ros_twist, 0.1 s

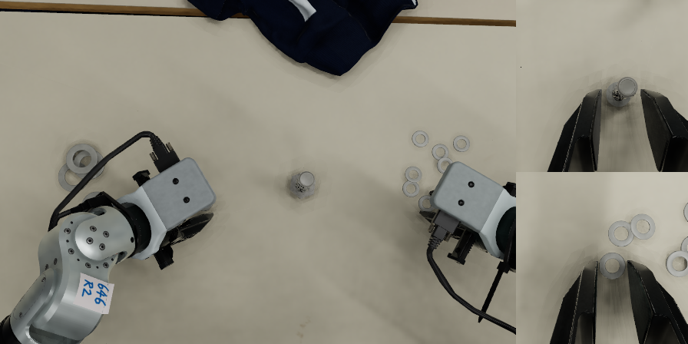R 285 -189 12, 31 50 -81, 85 -53 0, 18. L 293 78 26, 27 -53 -80, -88 -47 2, 26. Camera 241 10 683, 13 0 -99, -3 -100 0

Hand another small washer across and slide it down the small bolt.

right_twist: {linear: {x: 0.000, y: 0.000, z: 0.000}, angular: {x: 0.00, y: 0.00, z: 0.00}}
right_gripper: {position: 0.000}
left_twist: {linear: {x: -0.004, y: 0.001, z: 0.006}, angular: {x: 0.00, y: 0.00, z: 0.00}}
left_gripper: {position: 0.026}
